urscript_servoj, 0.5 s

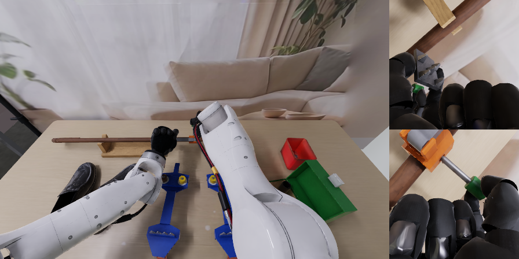R joints -43 -108 98 -38 -58 33 13, 690 -2 126, 44 81 -38, -54 58 61, 15, tips -5 -138 198, 11 -158 198, -4 -124 120, -5 -129 104, 21 -117 96. L joints 56 -64 -22 -72 72 38 6, 604 91 110, 55 -26 -79, 82 0 57, 30, tips -19 137 204, 3 170 193, -4 128 108, 4 136 94, 15 128 80. Camera 161 -10 622, 70 1 -72, 0 -100 -1
servoj([-0.7465, -1.8823, 1.7177, -0.6577, -1.0057, 0.5765, 0.2301]) # right
rq_move(212) # right
set_thumb([-0.005, -0.138, 0.198]) # right
set_index([0.011, -0.158, 0.198]) # right
set_middle([-0.004, -0.124, 0.120]) # right
set_ring([-0.005, -0.129, 0.104]) # right
set_little([0.021, -0.117, 0.096]) # right
servoj([0.9759, -1.1091, -0.3757, -1.2480, 1.2646, 0.6656, 0.1110]) # left
rq_move(174) # left
set_thumb([-0.019, 0.137, 0.204]) # left
set_index([0.003, 0.170, 0.193]) # left
set_middle([-0.004, 0.128, 0.108]) # left
set_ring([0.004, 0.136, 0.094]) # left
set_little([0.015, 0.128, 0.080]) # left

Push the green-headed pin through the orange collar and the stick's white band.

servoj([-0.7585, -1.8590, 1.6445, -0.6707, -0.9228, 0.5947, 0.2150]) # right
rq_move(255) # right
set_middle([-0.004, -0.123, 0.120]) # right
rq_move(196) # left
set_index([0.003, 0.170, 0.194]) # left
